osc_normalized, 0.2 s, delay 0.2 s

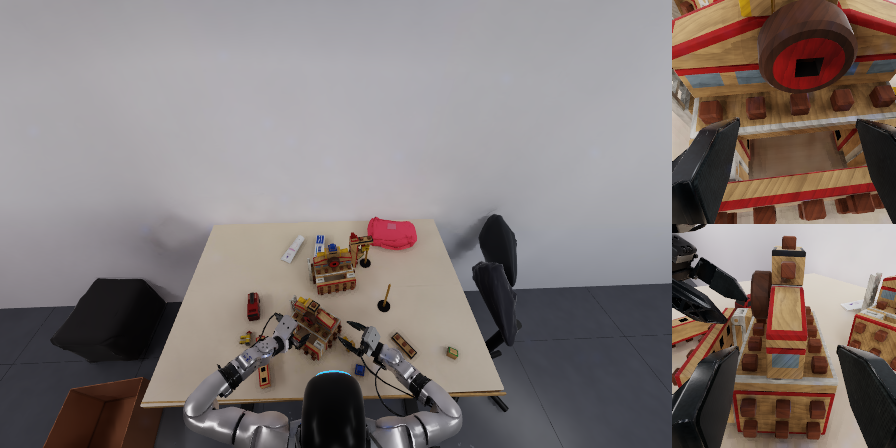R 293 -37 135, 49 87 1, 87 -49 3, 54. L 306 112 113, 67 -55 -50, -63 -78 2, 66. Camera -61 -8 1004, 70 1 -72, 2 -100 1

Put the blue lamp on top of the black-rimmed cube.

[-0.085, -0.117, -0.117, -0.065, 0.027, 0.087, -0.36, 0.000, 0.000, 0.000, -0.001, 0.000, -0.009, -0.65]
